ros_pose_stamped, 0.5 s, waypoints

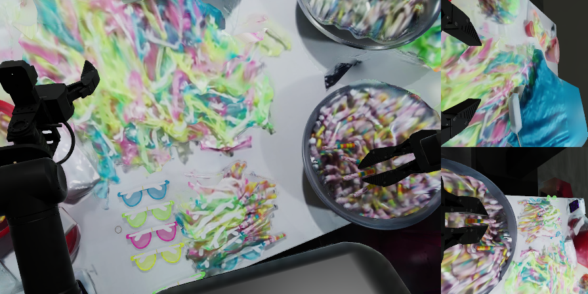R 208 -346 126, 0 60 -80, 100 0 -1, 23. L 596 240 191, 82 -11 -56, -14 -99 -2, 108. Camera 152 4 959, 23 -6 -97, -26 -97 0
right_pose: {position: {x: 0.2078, y: -0.3465, z: 0.1263}, orientation: {x: -0.673, y: -0.669, z: -0.221, w: 0.226}}
right_gripper: {position: 0.0226}
left_pose: {position: {x: 0.5963, y: 0.2400, z: 0.1910}, orientation: {x: 0.879, y: -0.067, z: 0.471, w: 0.027}}
left_gripper: {position: 0.1078}

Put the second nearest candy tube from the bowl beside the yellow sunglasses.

right_pose: {position: {x: 0.2084, y: -0.3463, z: 0.1047}, orientation: {x: -0.673, y: -0.668, z: -0.222, w: 0.226}}
right_gripper: {position: 0.0214}
